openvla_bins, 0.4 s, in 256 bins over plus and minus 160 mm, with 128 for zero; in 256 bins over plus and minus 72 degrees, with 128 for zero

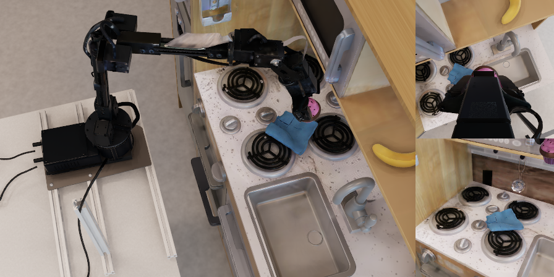R 183 -64 993, 45 47 76, -9 87 -49, 43. Camera 1148, 0 -49 -87

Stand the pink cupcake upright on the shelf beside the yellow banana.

162 135 115 128 132 129 166
